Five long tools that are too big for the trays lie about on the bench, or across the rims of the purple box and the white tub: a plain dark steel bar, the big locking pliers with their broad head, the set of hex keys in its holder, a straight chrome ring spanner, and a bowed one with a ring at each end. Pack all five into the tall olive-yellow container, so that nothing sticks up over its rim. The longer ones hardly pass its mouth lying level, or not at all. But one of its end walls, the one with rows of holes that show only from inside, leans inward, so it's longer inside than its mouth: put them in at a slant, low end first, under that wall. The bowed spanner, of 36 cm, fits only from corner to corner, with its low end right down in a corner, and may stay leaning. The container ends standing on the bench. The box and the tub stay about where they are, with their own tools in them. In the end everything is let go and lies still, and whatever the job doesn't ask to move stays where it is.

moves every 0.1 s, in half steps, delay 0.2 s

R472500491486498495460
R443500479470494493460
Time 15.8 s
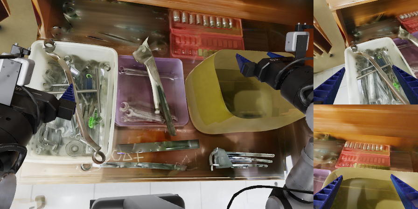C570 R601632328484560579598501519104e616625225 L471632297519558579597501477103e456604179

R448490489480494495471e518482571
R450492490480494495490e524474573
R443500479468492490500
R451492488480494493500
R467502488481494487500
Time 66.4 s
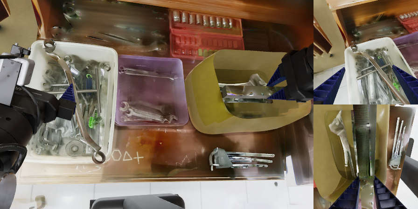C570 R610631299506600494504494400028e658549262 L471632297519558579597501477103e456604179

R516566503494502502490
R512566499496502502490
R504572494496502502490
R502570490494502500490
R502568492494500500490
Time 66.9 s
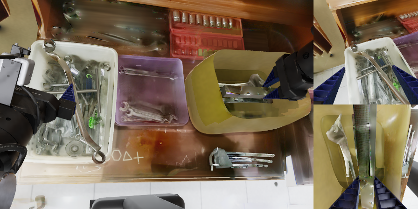C570 R615645302505599491502491400028e658555263 L471632297519558579597501477103e456604179

R500574492496500502490
R502572490496502502490
R502570490496502504490
R500572494498500506490
R502564494
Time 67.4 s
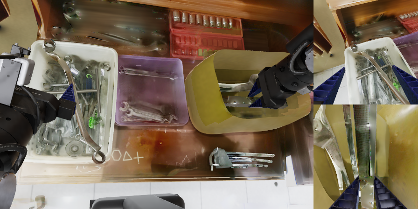C570 R615662300503599487501487401028e655564265 L471632297519558579597501477103e456604179

R502546496
R502536498
R502522498500502500514
R504510496500502500513
R504502500500500500511
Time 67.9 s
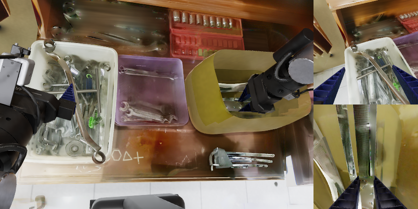C570 R614674300501599486502486401028e653571266 L471632297519558579597501477103e456604179

R504502498
R502504498
R502504496
R502502496
R500460498
R500418500
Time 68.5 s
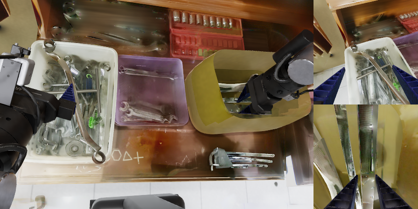C570 R615675300500599487501487401039e654570265 L471632297519558579597501477103e456604179

R498394508
R498396504
R498396504
R498396504
R498396504
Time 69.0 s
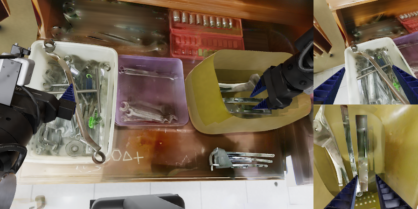C570 R615654299501599486501486401039e658560263 L471632297519558579597501477103e456604179

R498396504
R498438504
R498480504
hold
hold
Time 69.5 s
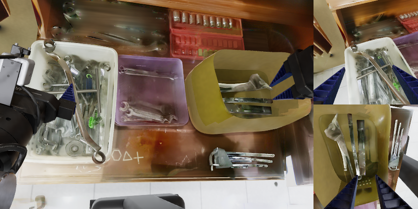C570 R615633300500599487501487401039e659550261 L471632297519558579597501477103e455604180

hold
R489496471496500500525 L500506500490498500460
R481492443494500500525 L502510498480496499460
R475490431492500498514 L504508500478498501460
R484494455 L504504502486500501474
R484494455496498500500 L502506502486498501486
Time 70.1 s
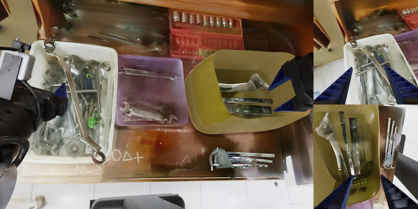C570 R612632292501599483500483401062e660550259 L470634297517565574598498479065e452604184

R479492443496500498500 L502512498480496499500
R473490433494498498500 L502512500478496499500
R482492455 L502508502486498499500
R486504455498498500500 L504508502486498501500
R481512443498500498500 L504512496480494499500
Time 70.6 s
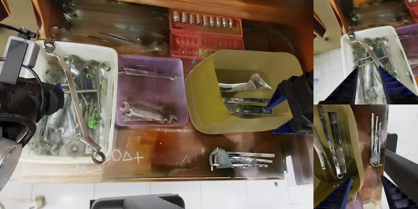C570 R607631278503598478500478402063e662548257 L471636296516576563598495482045e445602195

R477518433496500498500 L506512498478494499500
R486512457 L504508500486496499500
R492530466500498500500 L506508500486494501500
R492552466504500498500 L510514495482488501500
R488562453504500498500 L512514497482488501500
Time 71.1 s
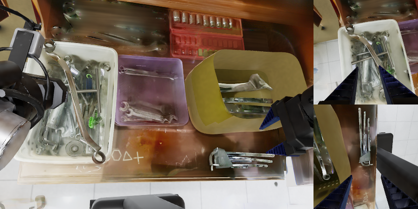C570 R603634266504597477499477403063e662549257 L472638296513585551599492488045e442600206

R492538468 L508510498488492501500e484478531
R497542478502498500500 L510508499492488502500e483474527
R499560490508500498500 L514512495490484503500
R499572480506500498500 L520514493490484503500
R499548484 L516508497494490502500
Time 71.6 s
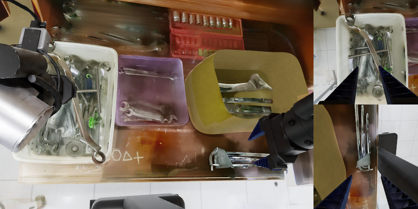C570 R602646260505598482498482402063e662554257 L474642295507591541600492501045e439597215

R499544484504500500500 L516508495496488502500e487472525
R498548492508500500500 L514508495496484504500e483464529
R499548484 L516508495496488506500
R500540490502500500500 L514506497498490504500
R500532494504500498500 L512504497500492502500e491480518
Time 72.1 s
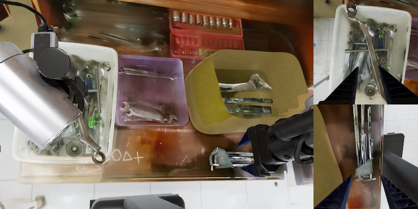C570 R602660257506599487498488401063e662562258 L478644293499593537599495516045e438593222

R500526494 L510502497500494500500e485468517
R500514496 L510504495498492502500
R500506498 L514506495496490502500
L514506497498492502500e499484528
L510504499500492502500e493472526
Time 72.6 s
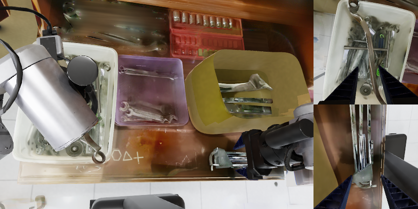C570 R602666256506599489498489401063e661567258 L480645292494594535597497524045e438591228

L506504496498492504500
L510504497498492502500
L510504499498492502500e501482524
L506504498e493468522
hold
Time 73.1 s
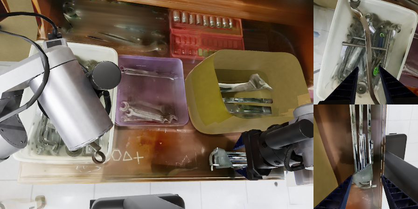C570 R602666256506599489498489401063e661567258 L483646291490594533595499532045e438589233

hold
hold
hold
R500520502510500500500 L498524500
R500536504516500501500 L498542500500498500500
R498536492510500502500 L496548496
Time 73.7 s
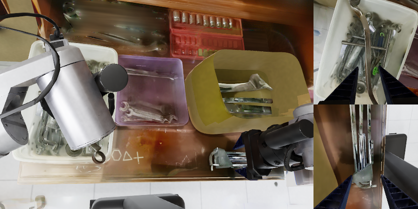C570 R602667257506599491498491400063e661568258 L483647292489594533594500533045e438586235

R500530496508500502500 L498538498e498498498
R502524496 L498530500e498494502
R500520496 L496522504
R500516500 L496518506
R502514500 L498514504
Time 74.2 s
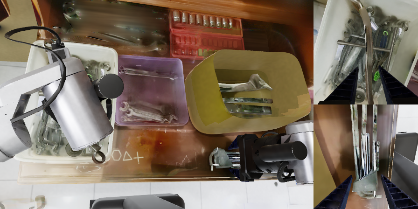C570 R602674257505600500498500400063e661573256 L483656292488594532594500534045e438587234

R502510498 L498510502
R500508498 L500510500
R500508500 L500512500
R500508500 L500512500e500494504
R500508500 L498510502e500494506
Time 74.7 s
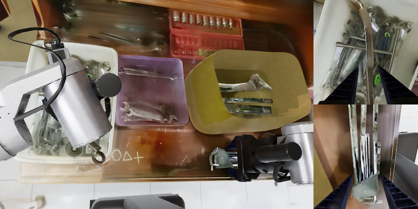C570 R602677256505600500498500400063e661575256 L482659293488594532594500534045e438588234

R500506500 L496506504
R500504500500500500460 L498504502500498500460
R500502500500500500460 L500502500500498500460
R500500500500500500460 L502502500500500500470
R500500500500500500460 L500500500500500500486
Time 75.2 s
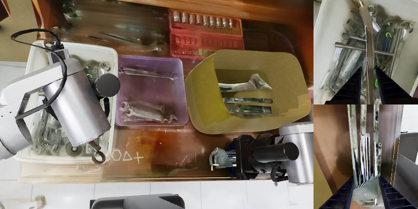C570 R602679257505600500498500400050e660576256 L482661293488594532594500535023e438588234

R500500500500500500460 L500500500500500500486
R500500500500500500460 L500500500500500500486
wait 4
R500496500 L500496500
R500492500 L500492500
R500484500 L500486500
R500478502 L500478502
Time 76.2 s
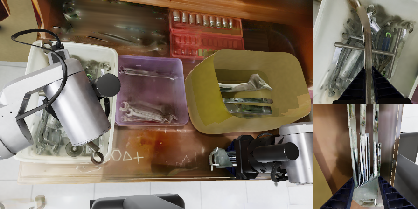C570 R602679256505600499498500400049e661575256 L482661293488594532594500535015e438588235

R500472504498500500490 L504470506
R500468502494500500490 L508464506
R498460506492498500490 L514460507
R498456506490498500490 L516458507
R498472508 L512472507e499482518
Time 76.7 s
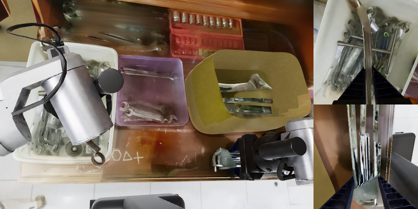C570 R602673255505600495498495400049e661572256 L483656293488594531594500535015e438586236

R500490508 L508486504e498486510
R500496502 L500496500
hold
hold
hold
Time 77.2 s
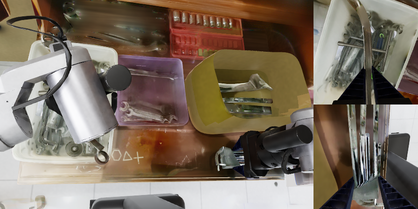C570 R602669256506600492498492400049e661568258 L485651293488594532594500535015e438584238

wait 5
R500470504496500498490
R500442510492498498490
R497428520494496500490
R499456514
R499456514496498500490 L528500509500506500490e513496527
R500442510490498498490 L553500519500512500490e528506547
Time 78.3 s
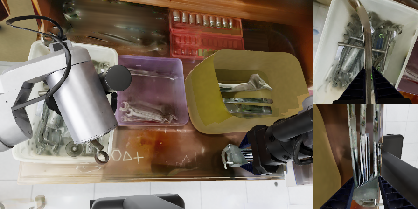C570 R602658257507599487499487401049e661561259 L485651293488594532594500535015e438584239

R499430522494498498490 L567500523500516500490
R499458516 L537500514500508502490
R499460524498500500490 L539500516500508502490
R501446530496498498490 L551500519500512502490e534500546
R500436544498498498490 L569500523502516500490e539496552
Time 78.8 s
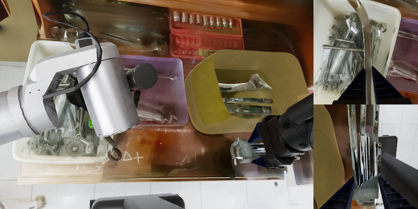C570 R602645259508598481501481402049e660554260 L496651297491594532596500527015e445586248

R499448554502498498490 L563500523502514500490
R499460568508498498490 L565500523500514500490
R499466570508498500490 L563500523500514502490
R498478572510498500490 L565500523500514502490
R498490576512500499490 L563500523500514502490e548484544
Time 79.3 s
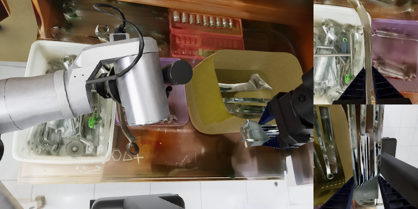C570 R602632271511598482503481402049e658549262 L512651302495594534599499515015e455587258

R500494576514498499490 L563500525500514502490e546478542
R500496548508500500490 L535500518502508502490
R500498548510500500490 L533512512500508500490
R501502562512498499490 L539524514500508502490
R500500578514498499490 L553526517500510500490
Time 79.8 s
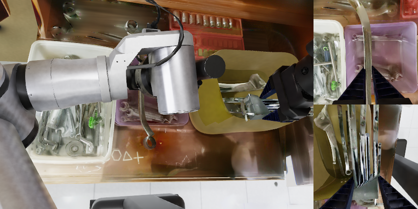C570 R602630287511599491505490401049e655549265 L526651306499594534600500505015e466586267

R500500548508500500490 L529516511500506500490e525492515
R500502548510500500490 L514528505e514496509
R501506564514498501490 L508544504
R500506576516498501490 L514558501
R502504546508500500490 L506536500
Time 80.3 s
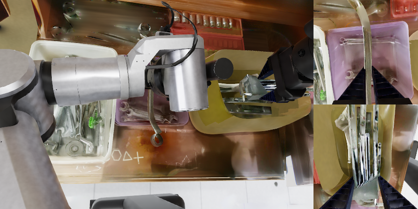C570 R602630302511599501507500400049e653550268 L534658309501594534600499500015e472587269

R498526534506500500490 L500520498
R498550538508498500490 L498514500
R498556536508498500490 L498516500
R499560524506500502490 L498508500500502502521
R497568514506500502490 L498504500500502502521
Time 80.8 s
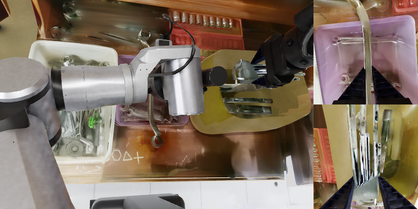C570 R602636314511599510508509401049e650553270 L536665309501594534600499500015e474590269

R500570506 L498504498500500502517
R496570506502500502490 L498504498
R496572510504502502490 L498504498
R500570506504502502490
R498568506 L498472500
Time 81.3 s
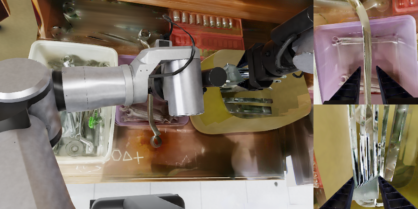C570 R600653318508599515508514401049e649561271 L536665309501594534600500500034e474590269

R500570506504500502490 L500440500
R498566506 L504428504
R502546502 L484436501
R498526504 L464440498
R500516504 L464448498
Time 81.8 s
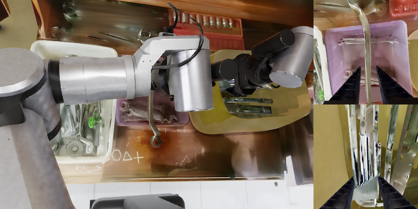C570 R600669319507598517508517402049e647570271 L535655309500594534600500500034e473586270

R500510502502500500514 L456464496
R502504502502500500511 L440476493
R502502500500500500509 L436484491e439468475
R502476500 L438484491e441466471
R502448500 L432486491
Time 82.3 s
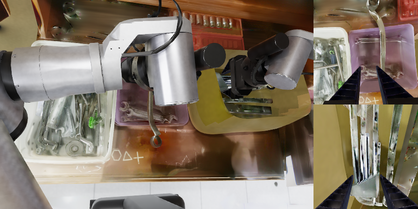C570 R599671320506598518507518402058e646571272 L522645308500594534600500500034e461579267

R500438504 L436488491
R498438502 L436488491498500500500
R500436500 L434486491
R500438502 L436486493
R500438500 L436486491
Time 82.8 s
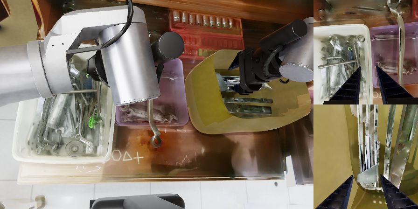C570 R600658319507598517507517402058e648565271 L505642306500594534600501499034e447571258

R498438500 L434486491
R498442502 L440488493
R500466502 L464492496
R502474502 L472494495498500498500e485494475
R502474500 L472494495e485492473
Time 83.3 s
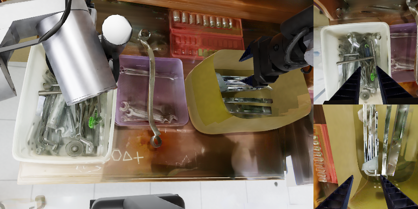C570 R599643319506598518507517402058e650557270 L489639304499594534600501500034e437563247

R500470502 L468494498
R500476500 L474494499
R500482500 L478496497
R500486502 L484498497
R500490500 L488498499
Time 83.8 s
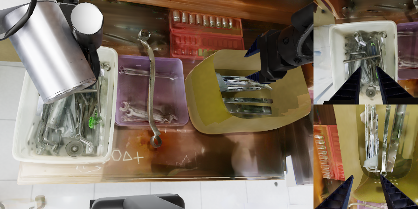C570 R599637319506598518507517402058e651554270 L483637303500594533600500499034e434560241

R502492500 L490498500
R502492500 L488498499
R502492502 L488498499
R500492500 L490498500
R502494500 L492498500
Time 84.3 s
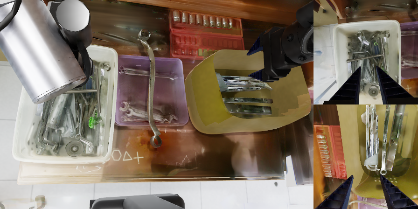C570 R599634319506598518507517402058e651553270 L480637303500595533600500499034e433558239

hold
hold
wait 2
R488500499498492498500e492502506
R458496496496472498500e475508521
R420492492494452498500e454512534
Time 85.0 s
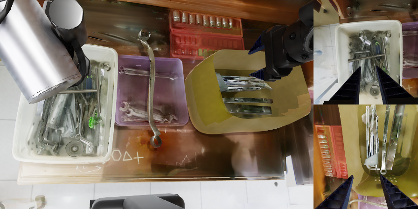C570 R599633319507598518508517402058e650552270 L479636303500595533600500499034e433557238

R401486485492438498500e438514541
R395484479492436498500e432512541
R411484480494444498500e438510533
R441490485496464500500e459506520
R476496495498486500500e484502507
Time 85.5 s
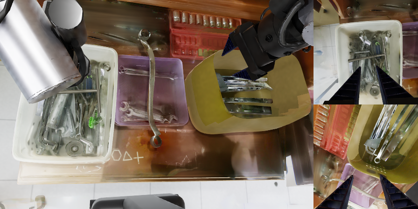C570 R579630315502599514553510416058e639555278 L479636303500595533600500499034e433557238

R496500500
hold
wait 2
R494502502498498500500e494502502
R478510503498488500500e480510509
R458524504496476500500e461518514
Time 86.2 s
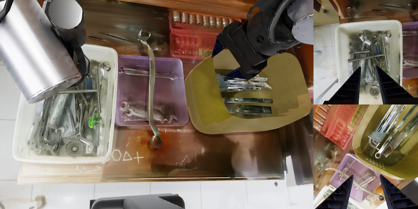C570 R573629314501599512563509423058e633556280 L479636303500595533600500499034e433557238

R442536505496464498500e441526519
R430544503494456498500e427534518
R418550496494452498500e415536516
R417556488492450498500e407538509
R417558482492448496500e406538503
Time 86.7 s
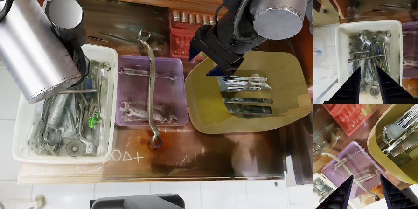C570 R559637314499600508583506445058e620562284 L479636303500595533600500499034e433557238

R423554478494450496500e408534495
R431550473494454496500e418530490
R443542473496460498500e431526487
R459532478496470498500e449518487
R479520487498484498500e468510490
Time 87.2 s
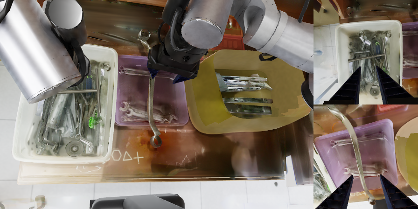C570 R539650308499600502599501488058e598570284 L479636303500595533600500499034e433557238

R492508496e488504495
hold
hold
hold
hold
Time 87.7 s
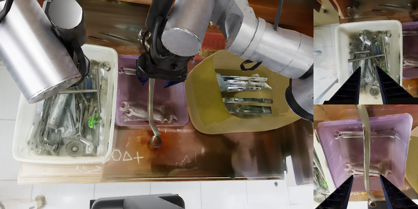C570 R535654306500600500600500499058e591573282 L479636303501595533600500499034e433557238

R502532500500500500491
R502560500500500500491
R506566496498500500494
R504544498
R504532498
R500518498500500500460
R502508498500500498460
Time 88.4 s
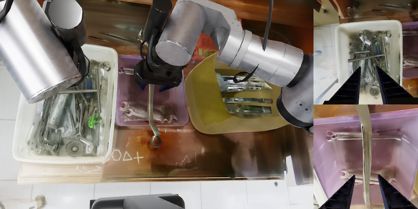C570 R535664306500600500600500499050e590577280 L479636303501595533600500499034e433557238

R500502500500500500462
R502500500500500500481
R500500500500500500486
R500500500500500500486
R500500500500500500486
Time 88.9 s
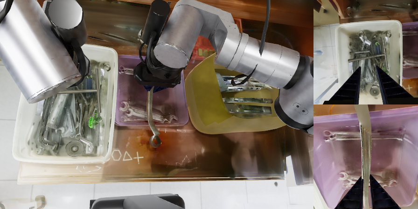C570 R535666306500600500600500499015e590578280 L479636303501595533600500499034e433557238

R500496500
R500492500
R500486500
R500478502
R498470498
R498466494
R497462486e513468511
R499456482e515466513
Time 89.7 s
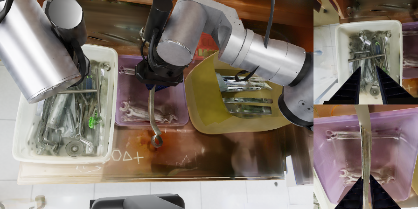C570 R536662305500600500600500499015e591576281 L479636303501595533600500499034e433557238

R500472492
R500490498
hold
hold
R502484494502516500490
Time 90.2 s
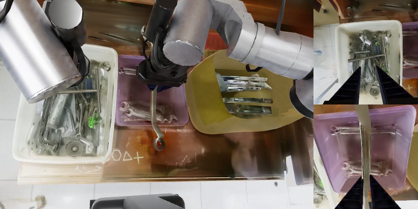C570 R536656303500600500600500499015e593572283 L479636303501595533600500499034e433557238

R504472490504532498490
R505466488506536496490
R503466488506536496490
R506464490506534498490
R510464493508534498490
R522460495510534495490
